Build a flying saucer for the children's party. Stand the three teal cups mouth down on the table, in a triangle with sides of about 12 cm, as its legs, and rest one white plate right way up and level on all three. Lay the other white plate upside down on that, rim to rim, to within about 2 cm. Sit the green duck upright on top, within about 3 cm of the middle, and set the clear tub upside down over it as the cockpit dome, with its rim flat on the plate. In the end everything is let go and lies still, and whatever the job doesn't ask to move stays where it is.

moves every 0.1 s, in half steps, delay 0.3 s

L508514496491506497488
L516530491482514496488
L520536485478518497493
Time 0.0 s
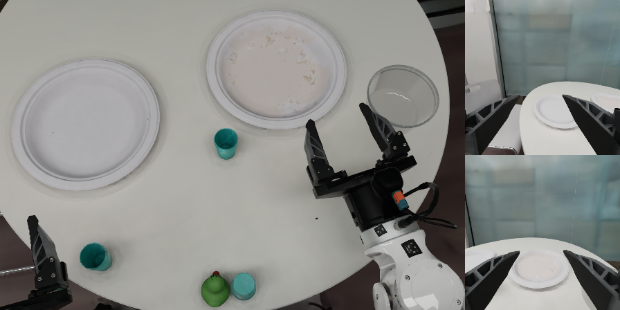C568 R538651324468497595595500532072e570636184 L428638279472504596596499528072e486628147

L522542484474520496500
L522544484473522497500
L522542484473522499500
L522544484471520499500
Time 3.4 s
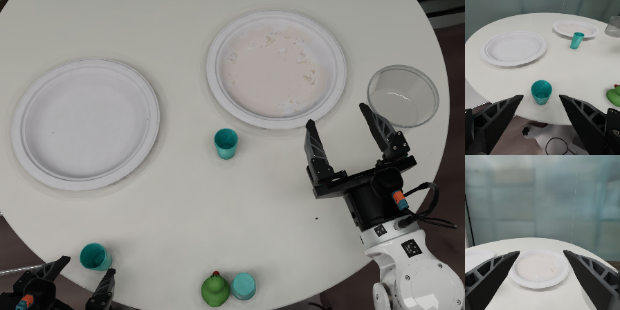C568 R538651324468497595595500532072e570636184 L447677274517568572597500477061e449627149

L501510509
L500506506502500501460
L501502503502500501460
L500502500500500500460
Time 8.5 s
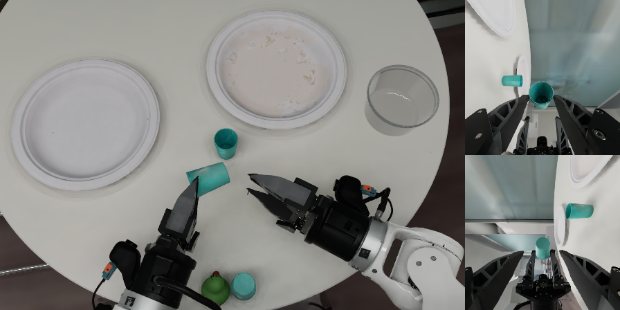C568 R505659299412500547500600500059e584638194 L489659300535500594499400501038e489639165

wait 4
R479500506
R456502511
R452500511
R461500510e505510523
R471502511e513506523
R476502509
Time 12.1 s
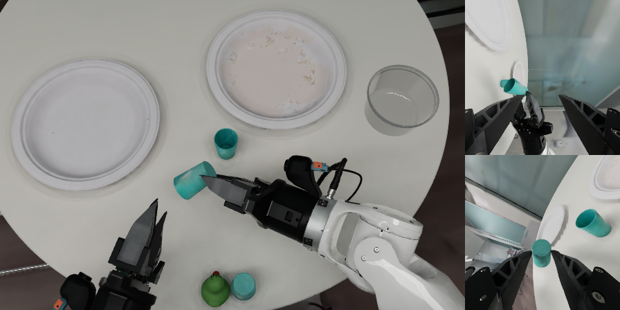C568 R489664304413523544540585535031e588642207 L477648288535500594500400500060e481634153

R486506504522486472490
R486506504524486472490
R486508504524484472490
R487508502522484472490
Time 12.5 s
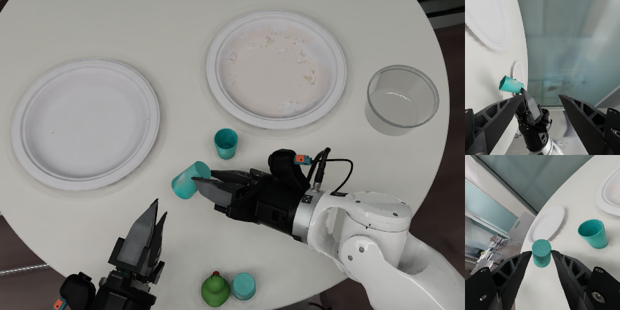C568 R487666305416535542553568551031e591642214 L477648288535500594500400500060e479633152

R487506506522484472490 Le483498494
R486506504522482473490 Le483498494
R485506506522480473490
R486510504520480473490
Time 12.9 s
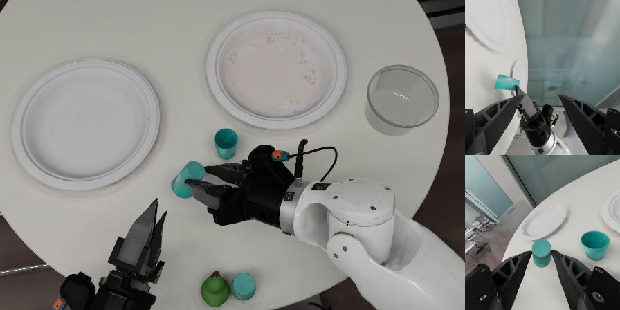C568 R485668305420545539559546567031e593642223 L477648288535500594500400500060e478633152

R488510504520480473490
R488510504519478475490
R491518503519478475490
R492528504517478474490
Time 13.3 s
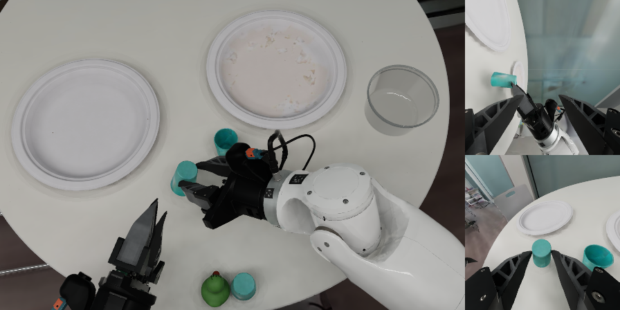C568 R482670306425555536555523580031e594641234 L477648288535500594500400500060e477633152

R496532499510484482490e509480549
R499530502508490490490e510484533
R502528501504496495490
R500522500
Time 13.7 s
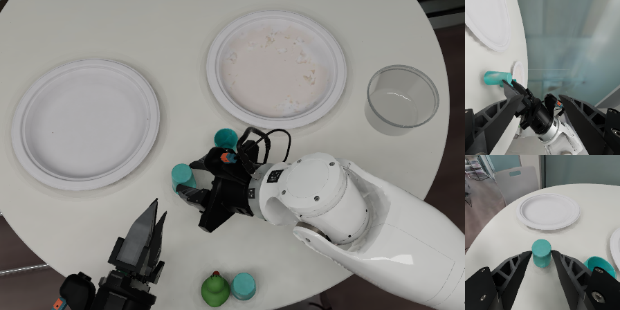C568 R480674307430564533545504589031e595638244 L477648288535500594500400500060e477633151

R500512500500500500526
R501506498500500500526
R501506496498498499522
R501504498500500500505
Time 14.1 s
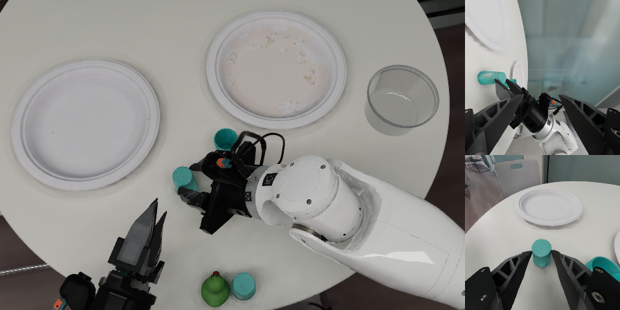C568 R480678307431565532543500590032e596637247 L477648288535500594500400500060e477633151

hold
hold
hold
R517476493
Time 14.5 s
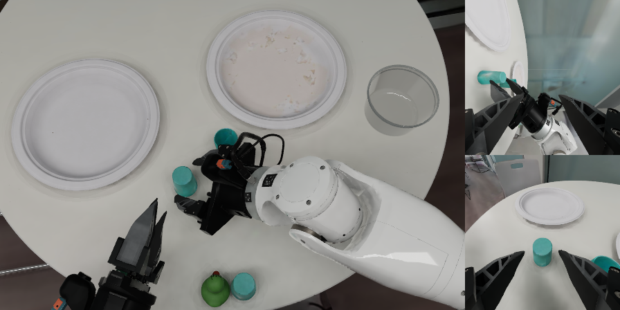C568 R480679307431565532543500590056e596637247 L477648288535500594500400500060e477633151

R534452488
R531452496
R535462514500504500500e531476508
R547464529500508500500e536472512
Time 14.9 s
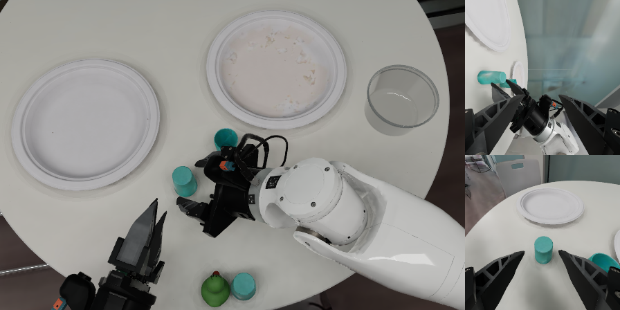C568 R482676306431565532542501591056e598636247 L477648288535500594500400500060e477633151

R554462539503508499500
R532474523
R528498524501514498500
R527510526498520499500
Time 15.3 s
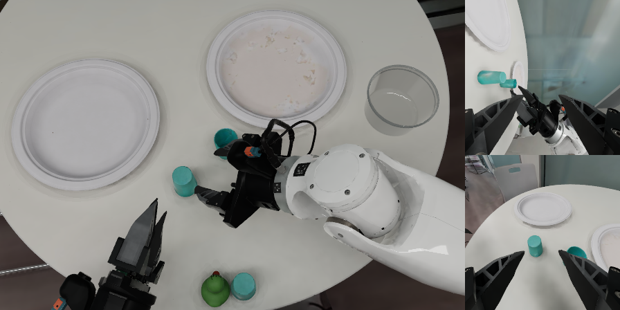C568 R490668308432565534545501589056e604632247 L477648288535500594500400500060e477633151

R526512523498520499500e506500489
R524510523500516500500e507496498
R515508511501510498500
R513508511498508499500
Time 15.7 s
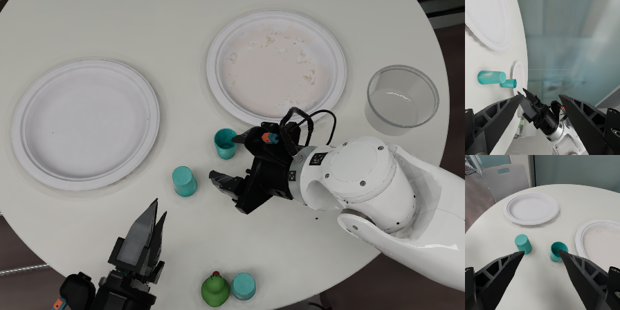C568 R496668314436566541554500584056e606631245 L477648288535500594500400500060e477633151

R511506512500508500500
R515506513500510500500e507492504
R513506511500510500500e508490507
R511506512501508498500
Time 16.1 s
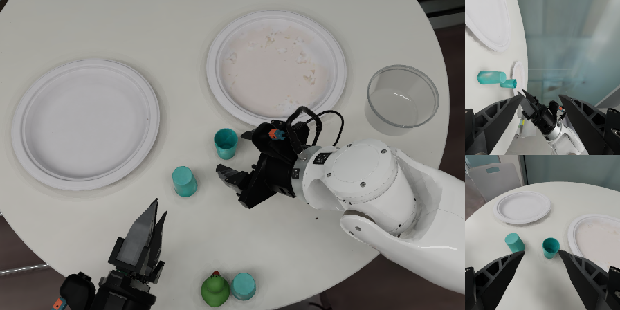C568 R499669316440566545560500580056e607631245 L477648288535500594500400500060e477633151

R509504509500508500500
R506502506
R505502504e506492508
Re505492510
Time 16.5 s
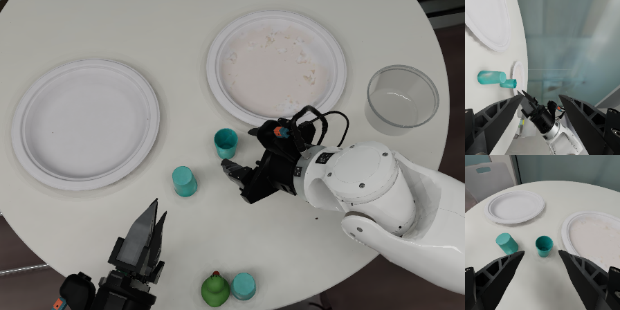C568 R502670318443566549565500576056e608630245 L477648288535500594500400500060e477633151

hold
hold
hold
R491514509
